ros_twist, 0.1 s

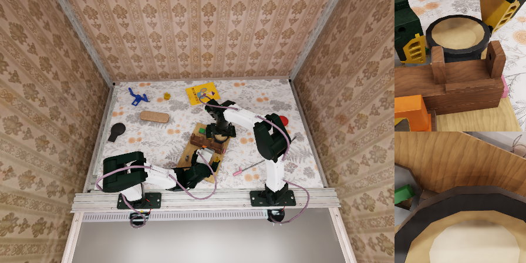R 307 -86 52, 1 0 -100, 1 -100 0, 92. L 184 -24 97, 79 -48 -37, -51 -86 2, 67. Camera -169 16 958, 49 2 -87, -1 -100 -3

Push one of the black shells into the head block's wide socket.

right_twist: {linear: {x: -0.003, y: -0.002, z: 0.061}, angular: {x: 0.00, y: 0.00, z: 0.00}}
right_gripper: {position: 0.093}
left_twist: {linear: {x: 0.003, y: 0.098, z: 0.007}, angular: {x: 0.30, y: 0.29, z: 0.22}}
left_gripper: {position: 0.056}
